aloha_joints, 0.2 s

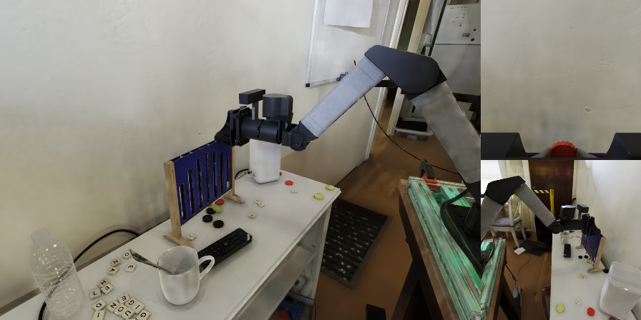R joints -6 130 79 51 6 0, 626 -87 253, 98 -22 -1, -22 -98 0, 29. Camera 318 567 504, 32 -85 -41, -94 -35 0
[-0.109, 2.276, 1.373, 0.889, 0.107, 0.002, 0.39]

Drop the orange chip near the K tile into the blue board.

[-0.110, 2.276, 1.382, 0.880, 0.106, 0.002, 0.30]
